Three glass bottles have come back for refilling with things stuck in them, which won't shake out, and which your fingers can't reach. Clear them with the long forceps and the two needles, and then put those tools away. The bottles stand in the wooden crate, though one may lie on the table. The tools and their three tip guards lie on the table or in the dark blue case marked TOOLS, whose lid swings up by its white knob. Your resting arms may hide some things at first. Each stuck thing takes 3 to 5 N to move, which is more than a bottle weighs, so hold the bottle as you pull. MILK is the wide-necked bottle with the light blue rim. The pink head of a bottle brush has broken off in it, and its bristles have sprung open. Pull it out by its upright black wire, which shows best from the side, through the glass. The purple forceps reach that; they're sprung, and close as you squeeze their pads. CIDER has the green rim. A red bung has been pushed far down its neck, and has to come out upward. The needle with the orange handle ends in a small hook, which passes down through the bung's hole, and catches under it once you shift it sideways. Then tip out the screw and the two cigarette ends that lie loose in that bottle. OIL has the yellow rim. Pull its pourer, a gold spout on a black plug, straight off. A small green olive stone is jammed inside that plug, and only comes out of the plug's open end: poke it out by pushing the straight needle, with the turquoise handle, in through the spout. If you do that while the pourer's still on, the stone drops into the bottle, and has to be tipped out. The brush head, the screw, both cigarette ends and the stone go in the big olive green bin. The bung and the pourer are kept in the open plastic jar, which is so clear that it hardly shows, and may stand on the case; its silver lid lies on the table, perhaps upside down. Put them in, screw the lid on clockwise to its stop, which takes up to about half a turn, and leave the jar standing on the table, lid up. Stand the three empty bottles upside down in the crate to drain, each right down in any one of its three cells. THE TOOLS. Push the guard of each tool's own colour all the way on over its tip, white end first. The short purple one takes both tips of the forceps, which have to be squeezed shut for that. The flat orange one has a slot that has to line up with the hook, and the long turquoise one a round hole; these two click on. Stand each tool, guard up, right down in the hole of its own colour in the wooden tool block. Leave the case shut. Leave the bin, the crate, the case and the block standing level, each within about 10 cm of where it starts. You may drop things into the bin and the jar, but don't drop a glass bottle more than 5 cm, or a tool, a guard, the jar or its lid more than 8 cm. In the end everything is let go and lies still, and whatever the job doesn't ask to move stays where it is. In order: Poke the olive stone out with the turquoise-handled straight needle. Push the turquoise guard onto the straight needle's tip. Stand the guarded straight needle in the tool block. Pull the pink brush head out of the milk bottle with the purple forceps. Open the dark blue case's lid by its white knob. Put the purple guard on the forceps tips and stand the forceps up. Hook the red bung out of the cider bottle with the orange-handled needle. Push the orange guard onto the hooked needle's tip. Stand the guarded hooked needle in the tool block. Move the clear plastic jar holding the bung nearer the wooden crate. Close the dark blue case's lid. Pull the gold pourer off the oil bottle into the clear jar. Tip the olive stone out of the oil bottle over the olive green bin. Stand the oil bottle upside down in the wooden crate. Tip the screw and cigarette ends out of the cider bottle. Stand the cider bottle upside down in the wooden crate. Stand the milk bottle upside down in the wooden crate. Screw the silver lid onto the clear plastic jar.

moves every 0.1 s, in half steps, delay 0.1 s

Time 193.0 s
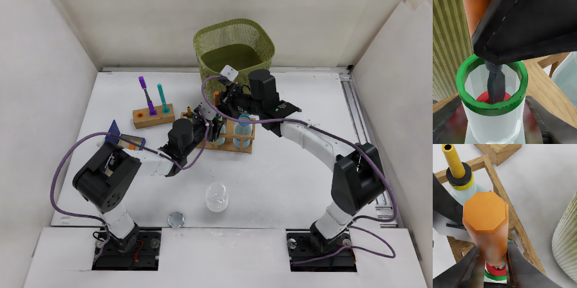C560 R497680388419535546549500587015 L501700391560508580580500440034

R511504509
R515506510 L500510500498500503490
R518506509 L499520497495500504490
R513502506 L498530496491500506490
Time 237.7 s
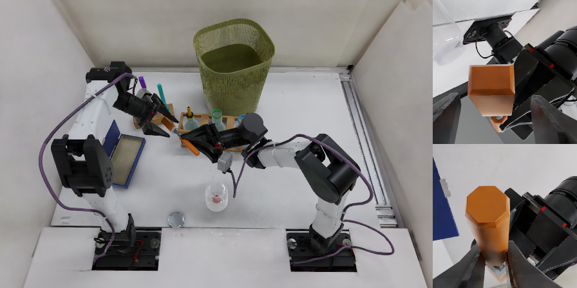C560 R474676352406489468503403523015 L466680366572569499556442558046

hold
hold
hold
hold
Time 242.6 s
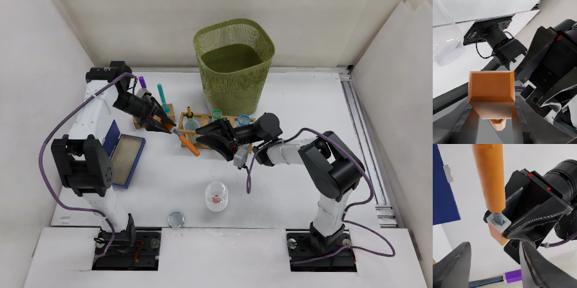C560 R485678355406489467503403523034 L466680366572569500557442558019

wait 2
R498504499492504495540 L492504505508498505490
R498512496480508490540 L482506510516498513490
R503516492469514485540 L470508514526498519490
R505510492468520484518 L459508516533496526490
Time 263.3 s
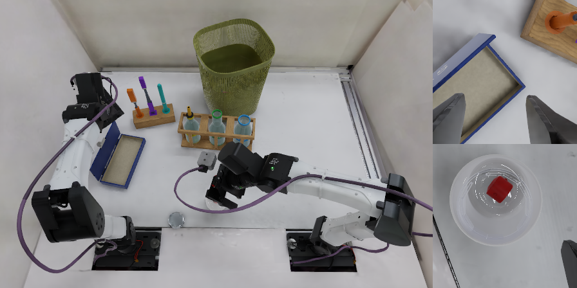C560 R502702324442580517528500596089 L408689382468575558574481565039

R478540507 L462540444456448464500
R477542506 L469546442456448462500
R471550508 L475550439454448461500
R467554510 L478550438455450459500
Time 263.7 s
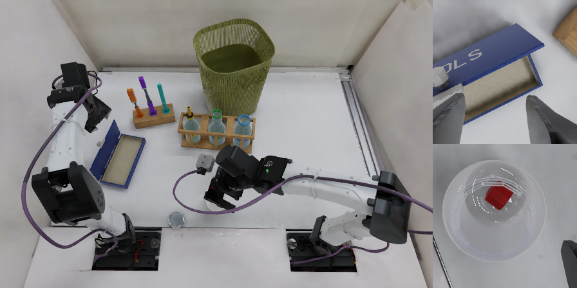C560 R501708325443580517528500596089 L401691377468587536553485583039

R467550510 L482546443458452461500
R468544508 L488546445459454464500
R472528506 L495542449464460467500
R476518504501500506500 L502536453467466469500
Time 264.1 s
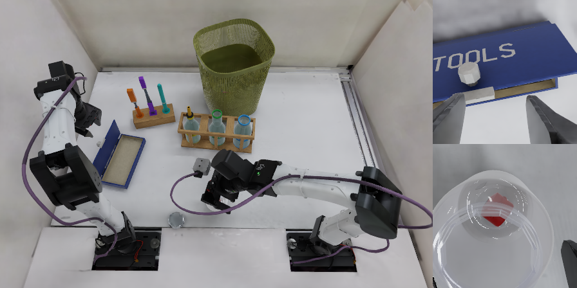C560 R498715326443580517528500596089 L395696373475596516532493594039

R482512502 L507528459476476478500
R487508498 L512518467482484484500
R489508498 L515512474488490490500
R491510496 L514510478489492491500
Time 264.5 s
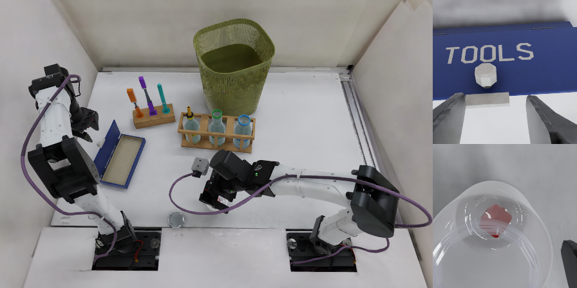C560 R497715327442580517528500596089 L395698371480598508524497597039

R491510496 L512510482489492491500
R493508496 L512510482491494492500
R495506497 L510508485491496492500
L505508489494496494500
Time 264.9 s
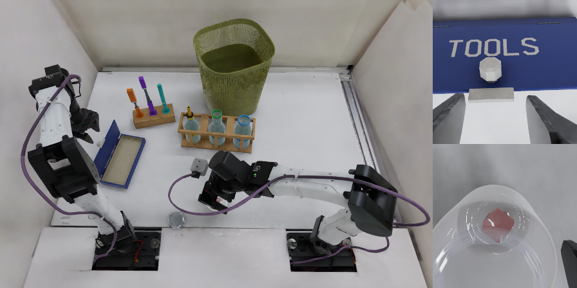C560 R496717326442579517528501596089 L396699369482598506522499597039

L503506492495498497500
L499504497
hold
hold
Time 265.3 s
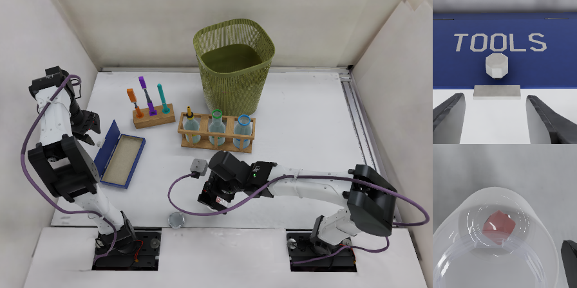C560 R496716326441579517528501596089 L397699368484599503521500598039

hold
R503500499500500500477
R503500499500500500477
R503500499500500500482
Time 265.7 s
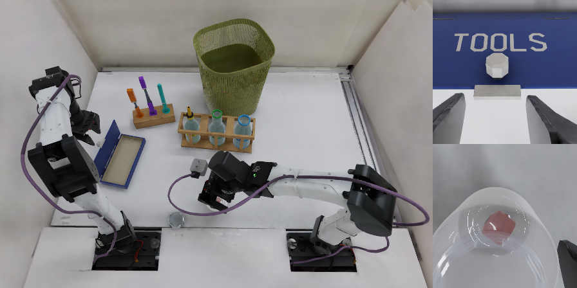C560 R496717326441579517528501596071 L397699368484599503521500598039

hold
hold
hold
R501500498500500500506
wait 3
L502504501
L503510502
L506518502
L507526500
L507538497
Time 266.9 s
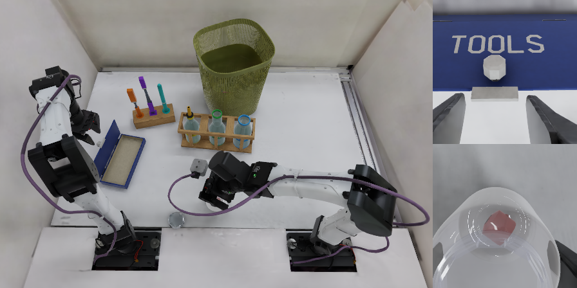C560 R496717326441579517528501596071 L396700369484599504521500598039

L508540495
L506530499
L504526501
L504522501
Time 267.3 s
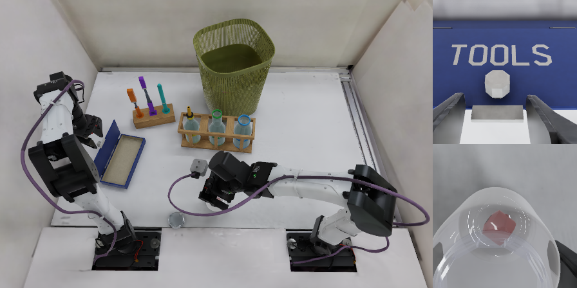C560 R496717326441579517528500596071 L396705368484599503521501598039

L506526499
L507524497
L507520497
L506520499
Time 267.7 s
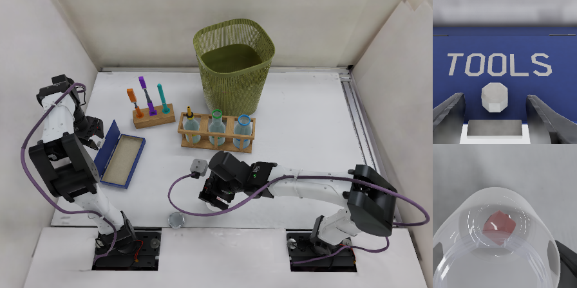C560 R496717326441579517528500596071 L396708368484599503521501598039

L507520497
L507516497
L508510495
L507506497
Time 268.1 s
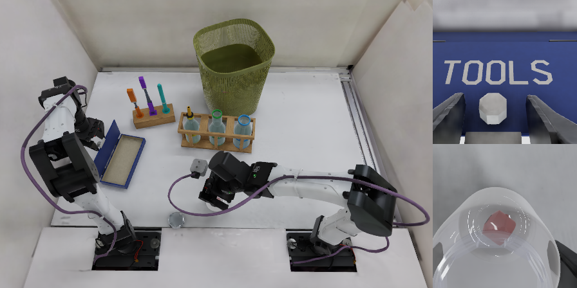C560 R496717326441579517528501596071 L396710369484599503521500598039

L508506495
L509506494
L507506493
L507504493
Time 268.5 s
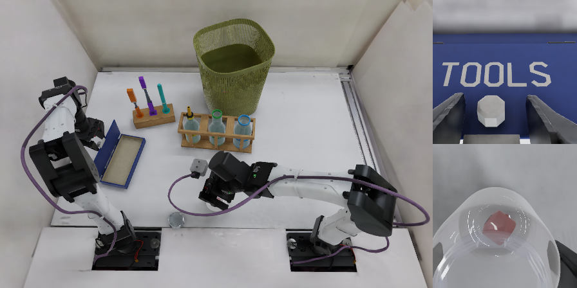C560 R496717326441579517529501596071 L396711368484599503521501598039

L507498497
L502494501
L500492500
L498492499
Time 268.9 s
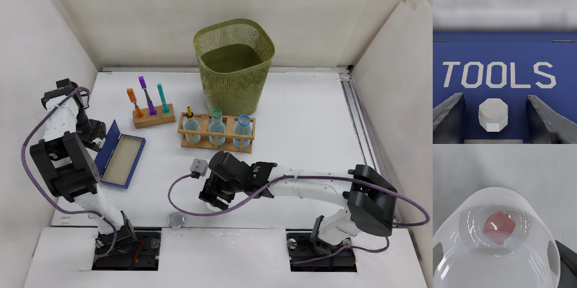C560 R496717326441579517529501596071 L397712368484599502521501598039

L498492499
L498496499
hold
hold
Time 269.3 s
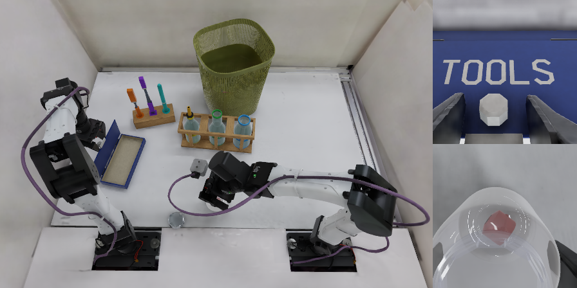C560 R496717326441579517529501596071 L397711368483599503521500598039

hold
L500500500500502500474
L500500500500502500474
L500500500500502500480
hold
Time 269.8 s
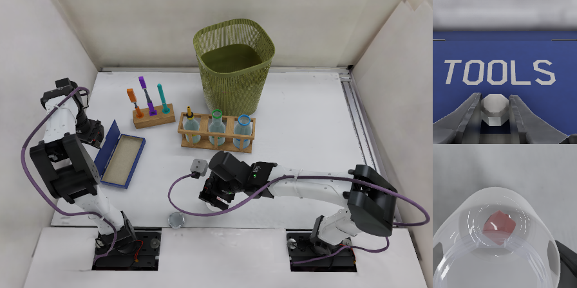C560 R496717326441579517529501596071 L397711368483599503521501598017

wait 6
L506500499
L510500499501500503500
L522500495501500506500
L533500493503500509500
L550504489503500514500
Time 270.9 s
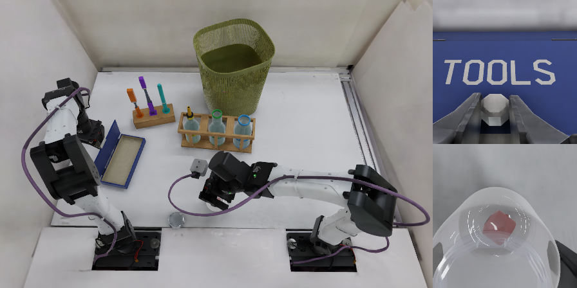C560 R496717326441579517529501596071 L398711368480598504522500598017

L561510487503498514507
L565518485504496517500
L564526486505494518500
L561536487504492519500
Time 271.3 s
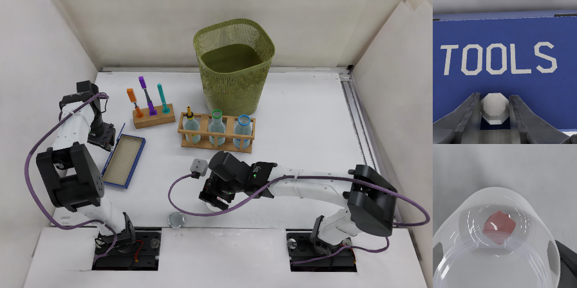C560 R496717326441579517529501596071 L408712366470595507524500597017

L555544488504492519500
L536534492503492514500
L525532495506490513500
L517528496506490513500
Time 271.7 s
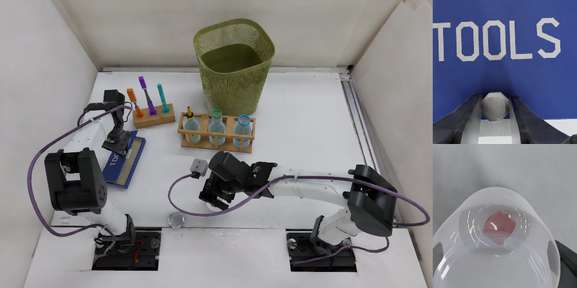C560 R496717326441579517529501596071 L415718364463593508525501597017

L517532496506492513500
L514532497504494512500
L511528498502494511500
L508526498503494509500
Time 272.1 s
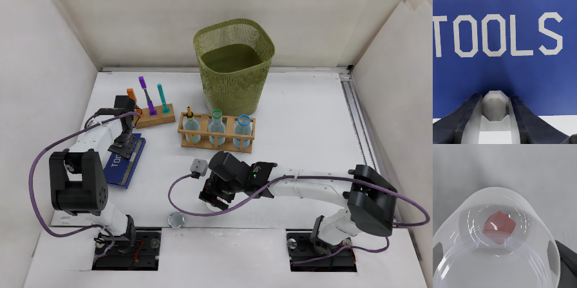C560 R496717326441579517529501596071 L418722364457590510523500597017

L506524499502494508500
L506526499502494508500
L506526499500496507500
L503524499500496507500
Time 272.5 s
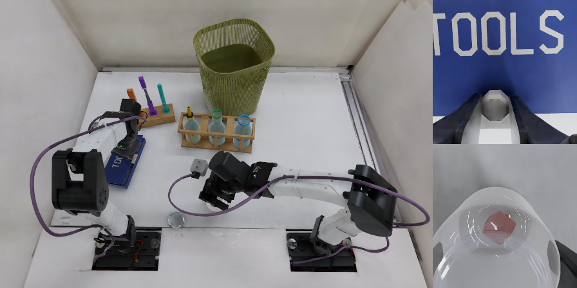C560 R496717326441579517529501596071 L419724364453588512523500597017

L503524499499496504500
L503522499498494503500
L503520499499494502500
L501518498497494501500
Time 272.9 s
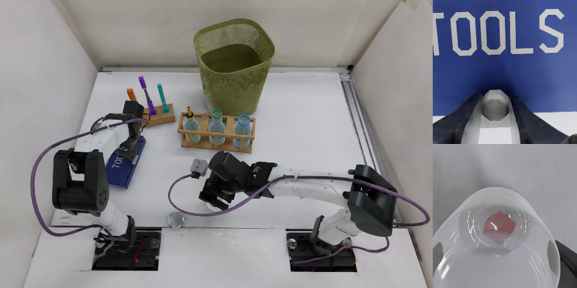C560 R496717326441579517529501596071 L419725364452587512523499597017

L501518498
L501518498
L501518498
L500516500
L500512500
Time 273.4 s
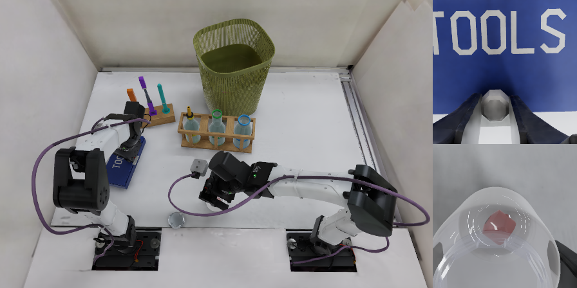C560 R496717326441579517529501596071 L419726363452587511522500598017

L498504499
L497500501
hold
hold
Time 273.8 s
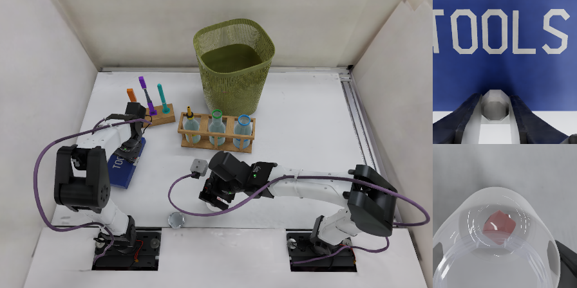C560 R496717326441579517529501596071 L419727363452587510521500598017

L497498501500502500520
L497500501499502502520
L498498499499502502516
L499500494
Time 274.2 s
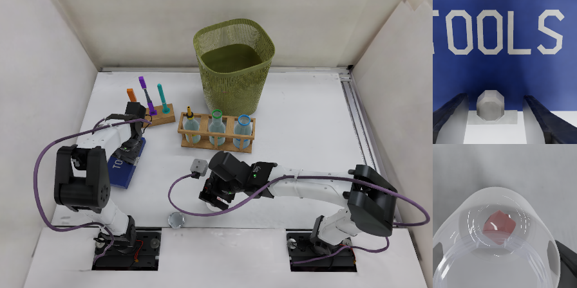C560 R496717326441579517529501596071 L419727364452587511521499598036

L497500493
L497500493
L497500493
L499500494
L499500494
L498500496
L498500496
L498500496
R503496499
R506494499499500497500
R506478499
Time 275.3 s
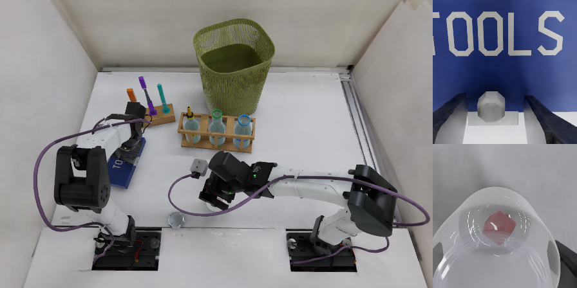C560 R497717326442580517529501596071 L419727364451587511521500598036

R502462501
R477450521502502501500
R450438544503506507500
R442442548505506510500
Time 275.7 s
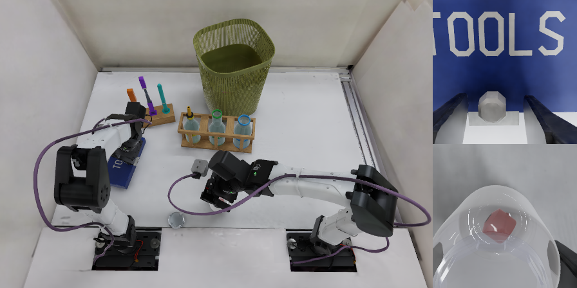C560 R497713326444582516529501596071 L419727364451587511521500598036

R433462559505506508500
R434480562502508504500
R429482569502508504500
R420484575505508508500
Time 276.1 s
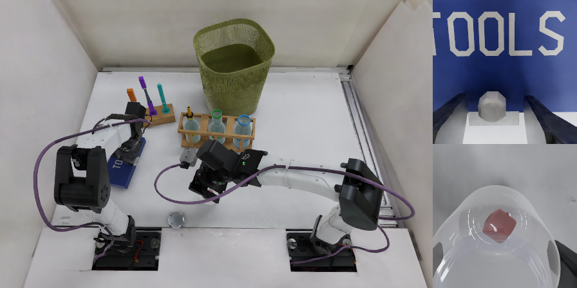C560 R487710332445582516530501595071 L419727364451587511521500598036

R420488575505508508500
R424490572505508508500
R429498569505508508500
R441502562505508508500
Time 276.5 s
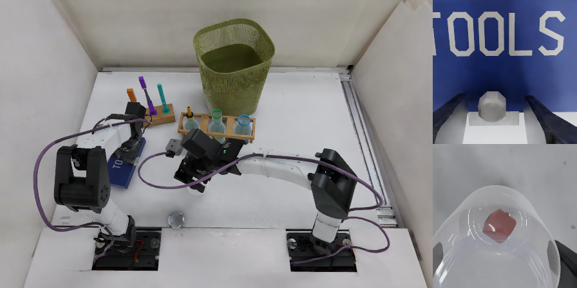C560 R478710340445582518532501595071 L419727364451587511521500598036

R450502556505508508500
R455498552505506510500
R466492542505506510500
R473494535505506510500
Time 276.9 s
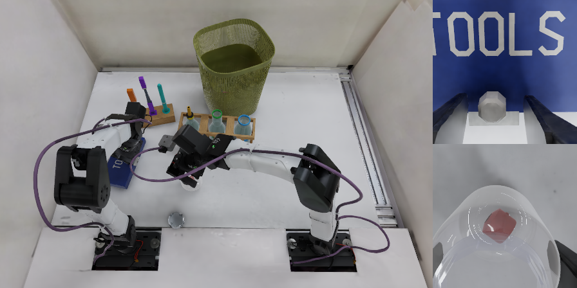C560 R474714344446582518534502594071 L419727364451587511521500598036

R475496531505504510500
R473500530507504512500
R475504531507504512500
R473504530507504512500
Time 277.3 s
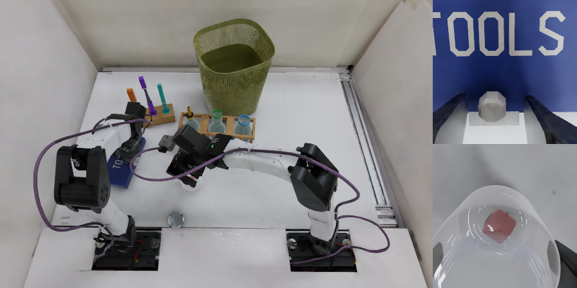C560 R473714344446582518534502594071 L419727364451587511521500598036

R477508528507504512500
R480514527505504510500
R481512526505504510500
R481508526506504509500
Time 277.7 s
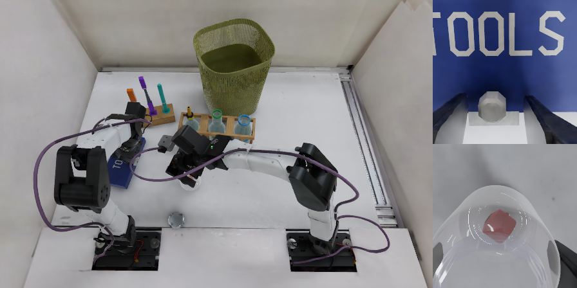C560 R473716345446582518534501594071 L419727364451587511521500598036

R481504526505504510500
R483502527505504510500
R484502525505504508500
R484500525505504508500
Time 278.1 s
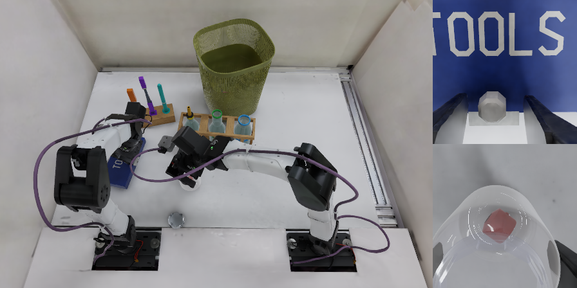C560 R472716345445581519534501594071 L419727364451587511521500598036

R485500523505504508500
R486496517503502507500
R491496511
R495498504
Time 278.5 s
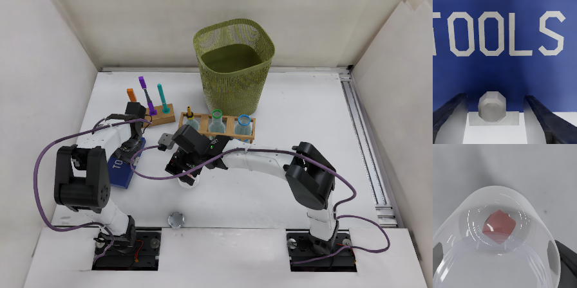C560 R471717348443579521535501593071 L419727364451587511521500598036

R497498501
hold
hold
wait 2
R500498500500500500519
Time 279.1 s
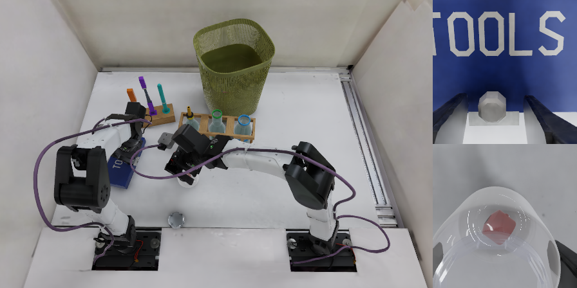C560 R470717348443579521536501593071 L419727364451587511521500598036

R500498500500500500519
R500498500500500500516
R500496500
R500496500
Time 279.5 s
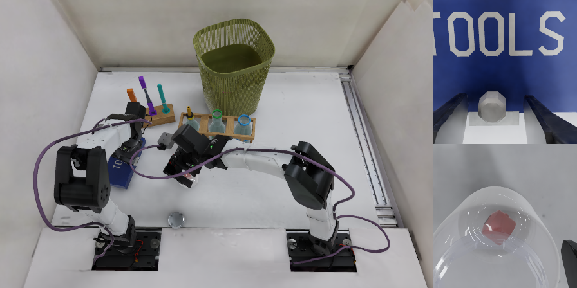C560 R470717348443579521536501593089 L419727364451587510521500598036

R500496500
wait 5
R504496498 L498496499
R507492497 L496492495
R510484495499500497500 L494480494497498501500
R514476493 L493470493
R521456490 L493450500
R525440488499500497500 L491430513506502499500
R529416488 L500416533517514496514
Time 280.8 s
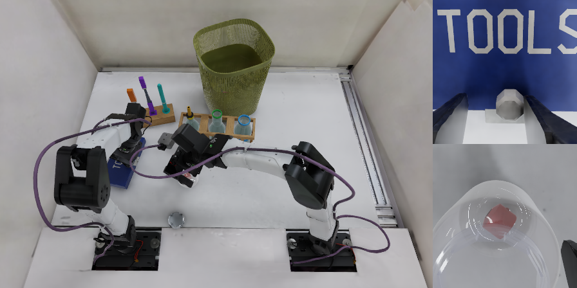C560 R472715347446582519536501593089 L418724362451587507522505597037

R529392488 L512414541525528495514
R525388497505500510460 L527418546533544493511
R527394503506502513460 L541422555537556491500
R525414514506502516460 L552430560543566490500
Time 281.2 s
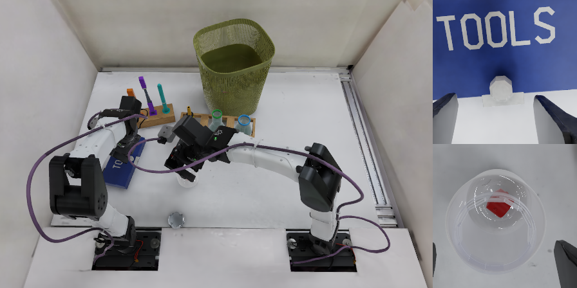C560 R474702347443579522536501593051 L419715365453586520534497594049

R521426523508502517485 L564442559544574488500
R515434529509502520489 L574448558545582489500
R510436533512502522500 L580444564550586489500
R505436537514500526500 L587438568556590491500
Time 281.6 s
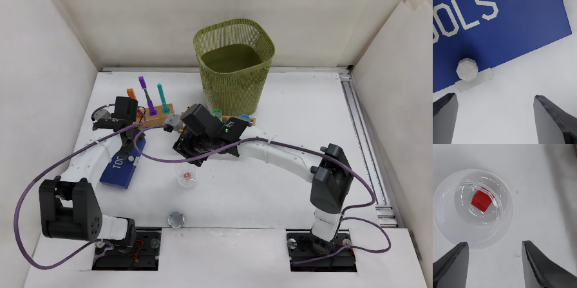C560 R478695352440576526541501591037 L425711368467583545562483577049

R501436539516500530500 L590434571559592493500
R502442542516500530500 L593430570564594494500
R503450543518500528500 L593424570565594495500
R502456544516500527500 L592424564567592496500
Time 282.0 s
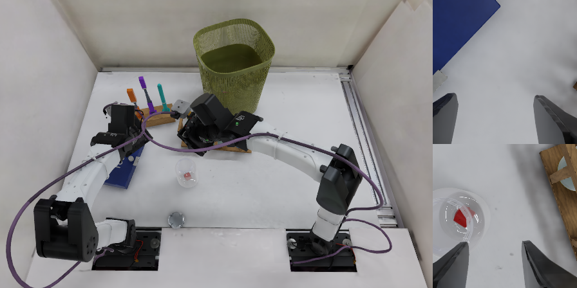C560 R479689360433567533544501590037 L435709373492574567585470543050

R502458544517500525500 L588422559569590497500
R505460544517500525500 L587424554569588500500
R505460544519500526500 L583424552569586500500
R506460542519500526500 L582424551571584501500
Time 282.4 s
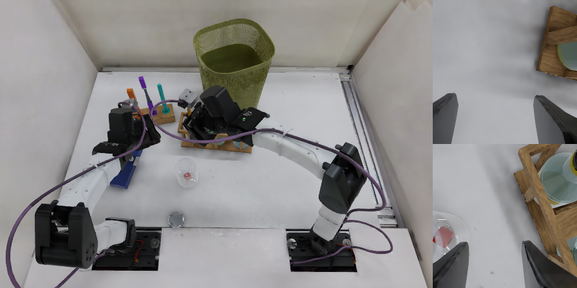C560 R480687368430560538548501588037 L444708377519560577594465503050

R503460543519500526500 L581426548569584500500
R501458543520498528500 L581432543571586501500
R501460543520498528500 L583434537572588499500
R499462542520498528500 L584430533575588499500
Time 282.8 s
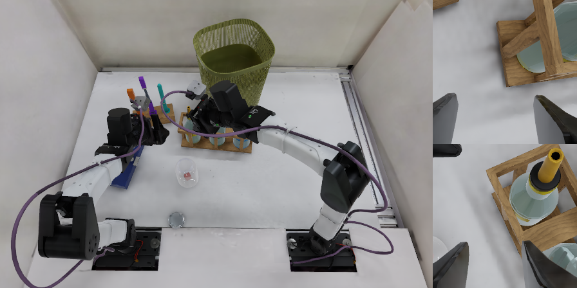C560 R482685376426551544551501586037 L453706382546544577588469465050

R497464541520498528500 L584428528577586500500
R494470539519498526500 L580428521577582500500
R492478538515498524500 L573428516575578499500
R493488533513496520500 L566428512570570498500
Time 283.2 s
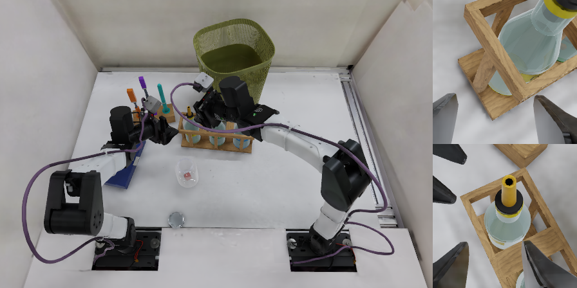C560 R483681383422540549553499585037 L462706385570529565571479433050

R490498530510496518500 L560426510567564496500
R489512517504496512500 L544422509557548497500
R488518507502496508500 L532420509548536496500
R489516498501496506500 L522424507541524496500
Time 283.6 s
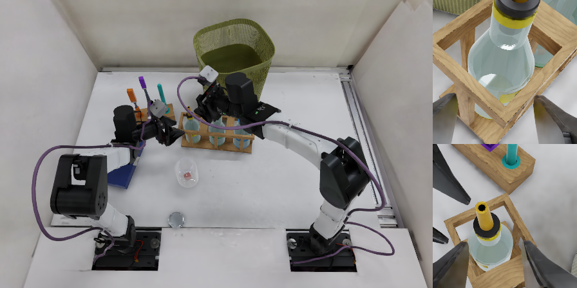C560 R483680387420533551554500584037 L467705386582520553556489418050

R492514495501496503500 L516432508534520496500
R494514494 L516438508529516495500
R494516494 L515442507527516496500
R494514494 L512450508523512498500
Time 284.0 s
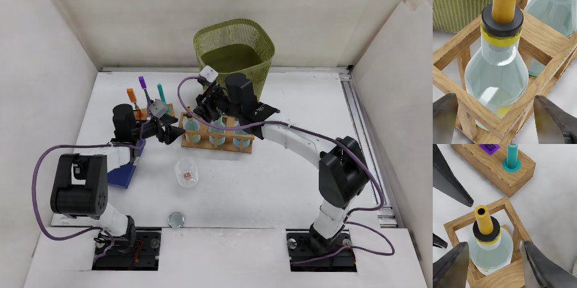C560 R482680387420532550553500585037 L469700387585514551551496414050

R496510495 L508464503516508498500
R497504498 L506482499508506498500
L501494498
hold
